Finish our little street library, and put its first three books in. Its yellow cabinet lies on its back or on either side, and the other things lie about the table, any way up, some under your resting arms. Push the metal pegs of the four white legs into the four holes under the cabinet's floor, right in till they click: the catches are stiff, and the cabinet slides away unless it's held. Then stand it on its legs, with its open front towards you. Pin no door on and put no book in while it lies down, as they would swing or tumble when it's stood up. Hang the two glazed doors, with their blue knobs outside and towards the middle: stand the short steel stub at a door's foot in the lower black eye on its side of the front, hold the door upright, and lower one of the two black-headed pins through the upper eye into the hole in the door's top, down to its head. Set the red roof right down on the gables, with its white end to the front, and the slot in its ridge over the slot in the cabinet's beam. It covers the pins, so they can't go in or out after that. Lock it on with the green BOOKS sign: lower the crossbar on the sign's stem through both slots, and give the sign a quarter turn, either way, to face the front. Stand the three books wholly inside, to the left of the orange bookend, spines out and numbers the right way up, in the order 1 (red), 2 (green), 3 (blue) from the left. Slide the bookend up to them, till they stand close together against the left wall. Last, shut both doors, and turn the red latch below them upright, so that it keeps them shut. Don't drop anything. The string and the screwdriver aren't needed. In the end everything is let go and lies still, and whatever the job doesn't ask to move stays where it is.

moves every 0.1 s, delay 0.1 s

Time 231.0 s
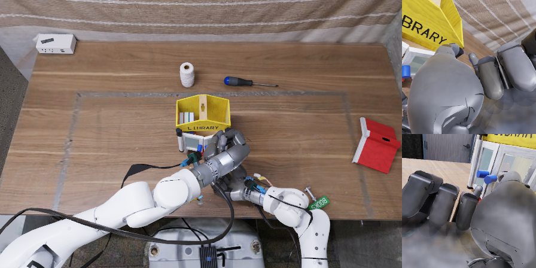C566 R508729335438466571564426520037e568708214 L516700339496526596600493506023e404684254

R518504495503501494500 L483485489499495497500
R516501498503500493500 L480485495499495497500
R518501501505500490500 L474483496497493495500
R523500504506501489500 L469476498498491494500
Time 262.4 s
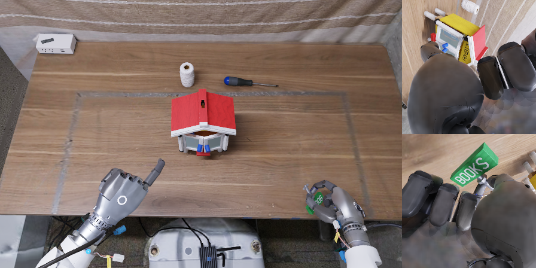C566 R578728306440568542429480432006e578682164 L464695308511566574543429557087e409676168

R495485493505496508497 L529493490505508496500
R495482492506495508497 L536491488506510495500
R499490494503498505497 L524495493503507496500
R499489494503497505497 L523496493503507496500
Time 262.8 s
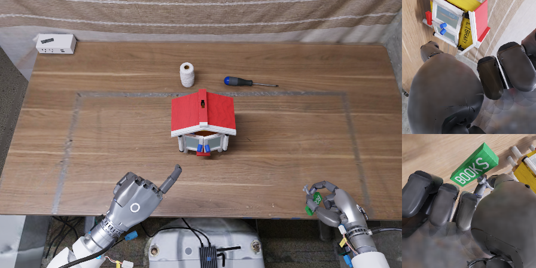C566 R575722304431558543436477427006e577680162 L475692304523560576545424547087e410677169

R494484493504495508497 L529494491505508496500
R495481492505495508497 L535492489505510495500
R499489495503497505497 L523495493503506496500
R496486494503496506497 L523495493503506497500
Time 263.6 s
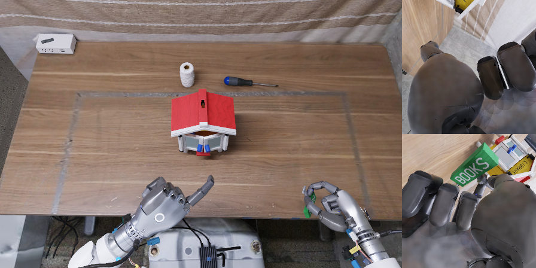C566 R567707300413535534455470416006e580678161 L494687299542549576545416529087e410683175

R487480498498494505497
R485482498496493504497
R479478498492492506497
R481479499494493504497
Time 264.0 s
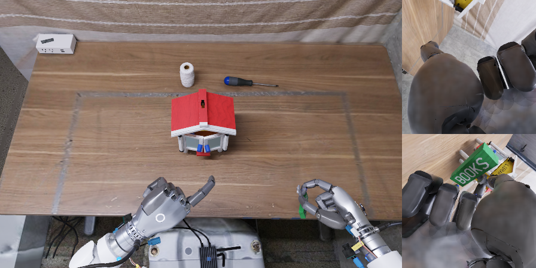C566 R559699298407528522468459415006e586677163 L494687299542549576545416529087e410683175

R480478500494492504497
R477477500491491506497
R481478501493493504497
R481478501493493504497
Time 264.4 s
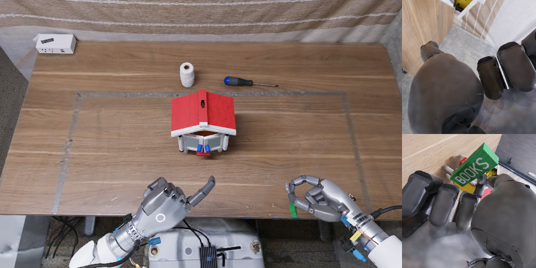C566 R551691298403523509480448417006e595678170 L494687299542549576545416529087e410683176

R477476500490493505497
R480478501493494503497
R481477501493494503497
R478475501489494505497
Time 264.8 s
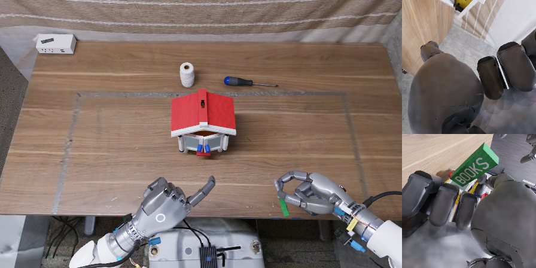C566 R542684297401516497492435425006e604680181 L494687299542549576545416529087e410683176

R481478502492495503497
R481480505492495503497
R476480505487494506497
R475486509485495507497e521502562
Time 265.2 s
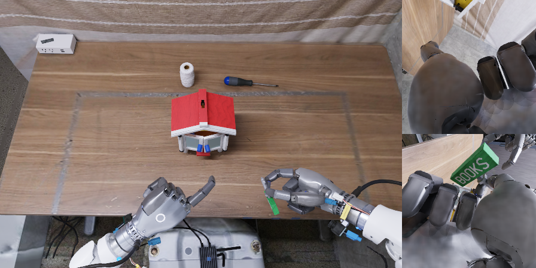C566 R532676295401506486504421438006e611683199 L494687299542549576545416529087e410683176

R478493514486497507497e516499554
R483506517484499506497
R483512517483499507497
R481514517483499508497e505498531
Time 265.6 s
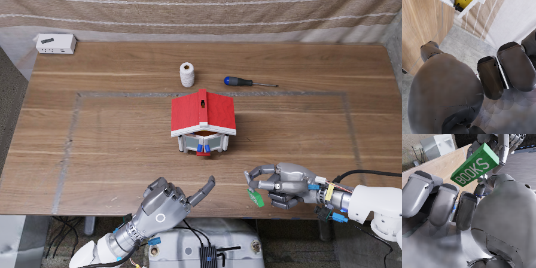C566 R523677300402494483513410458006e615684218 L494687299542549576545416529087e410683176

R482516517482500508497e508492526
R482518518481501508497
R482518518481501508497
R481518517482501508497e511485522
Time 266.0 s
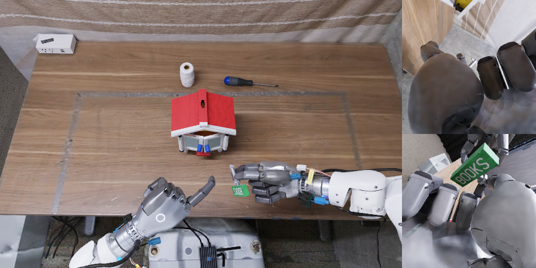C566 R515682306403479487523404482006e616682229 L494687299542549576545416529088e410683176

R482518517482501508497e513481521
R483522515481501507497
R482521515481502507497
R488512510489502504497e503493514
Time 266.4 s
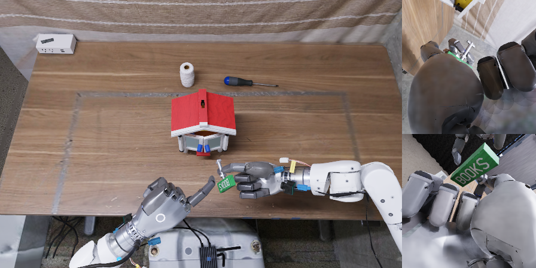C566 R508689311406467496533406507006e618679237 L494687299542549576545416529088e410683176

R490509510491501504497e504492512
R489510509490501505497
R488512510489502505497
R493507507493501503497
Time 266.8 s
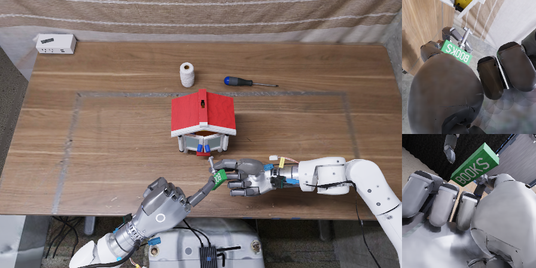C566 R504693314408461502538410518006e617678242 L494687299542549576545416529088e410683176

R495505506495501502497e500497508
R495504506495501503497e501496507
R494506505494501502497
R495506505494501502497
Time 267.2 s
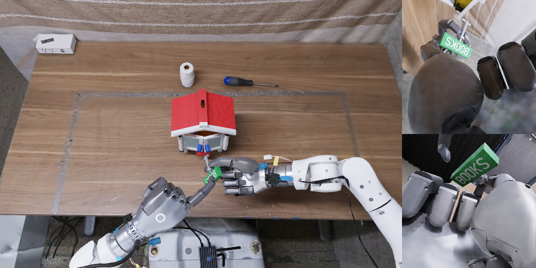C566 R501694316409459506541412525006e616679244 L494687299542549576545416529088e410683176

R496504506496501502497
R496504506496501502497
R495504505495501502497
R497503503497501502497
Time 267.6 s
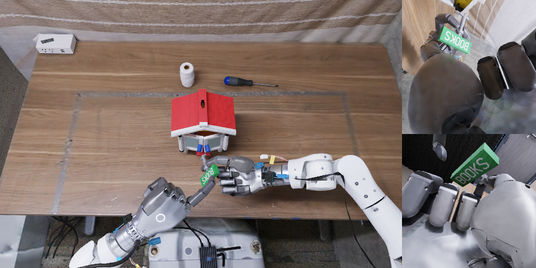C566 R499696317410457509543415530006e615680246 L494687299542549576545416529088e410683176

R499501502
R500500502e503496502
R500500503e503496502
hold
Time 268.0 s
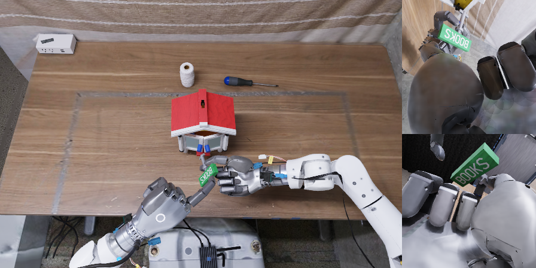C566 R499696318410457510544416530006e615680247 L494687299542549576545416529088e410683176

hold
hold
hold
L504506508
L507511515500501501500
